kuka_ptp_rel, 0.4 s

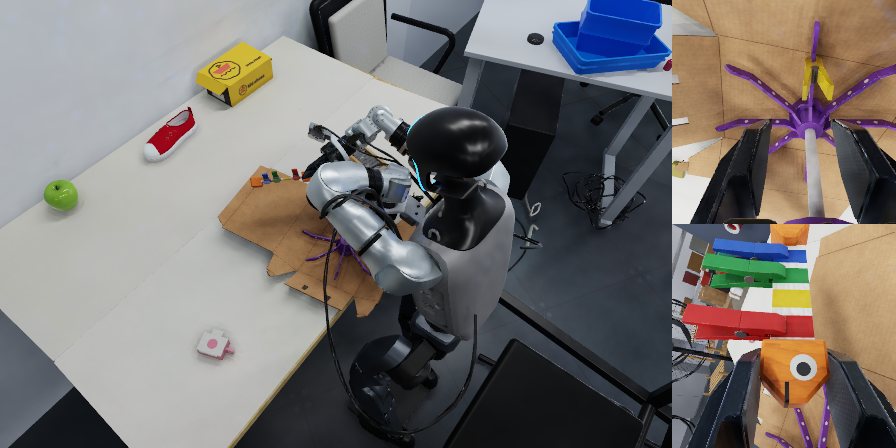R joints -64 -26 -1 30 71 79 16, 367 -10 149, 29 90 -32, 39 -42 -82, 34. L joints -123 21 -92 -35 -29 56 -54, 171 -25 106, 14 3 -99, -39 92 -2, 37. Camera -145 516 958, 37 -46 -81, -78 -63 0

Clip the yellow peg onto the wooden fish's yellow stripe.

R: GRIP(19.6)
L: PTP_REL {A1 -0.11, A2 -0.02, A3 0.02, A4 0.04, A5 -0.09, A6 -0.03, A7 0.03}
L: GRIP(38.3)
